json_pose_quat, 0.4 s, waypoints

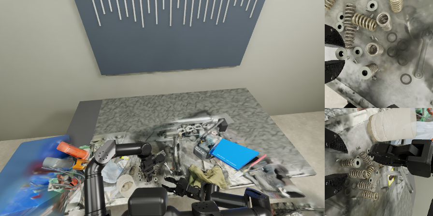R 285 -80 76, 46 79 -40, 87 -50 0, 37. L 327 46 73, -9 12 -99, -84 -54 1, 24. Camera -83 -59 1214, 70 -3 -71, -6 -100 -2
{"right": {"position": [0.285, -0.080, 0.076], "rotation": [0.271, -0.725, -0.420, -0.473], "gripper": 0.037}, "left": {"position": [0.327, 0.046, 0.073], "rotation": [0.029, -0.874, 0.481, 0.067], "gripper": 0.024}}

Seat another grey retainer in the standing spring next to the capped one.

{"right": {"rotation": [0.272, -0.725, -0.420, -0.473], "gripper": 0.038}, "left": {"position": [0.361, 0.005, 0.109], "rotation": [0.027, -0.932, 0.357, 0.065], "gripper": 0.014}}
